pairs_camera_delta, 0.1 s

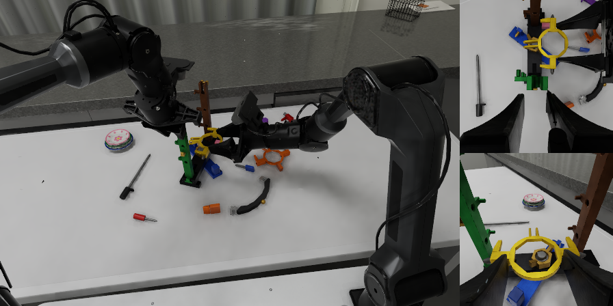R -28 -30 733, -88 8 47, 30 -67 68, 54. L -110 -44 616, 15 41 90, 95 18 -24, 24. Camera 582, -4 -72 -70

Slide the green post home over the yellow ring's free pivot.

R: position x=-10 y=-1 z=+2 rotation rx=+0.1 ry=-0.1 rz=-0.2 grip=-41 | L: rotation rx=+0.1 ry=+0.1 rz=+0.0 grip=+1
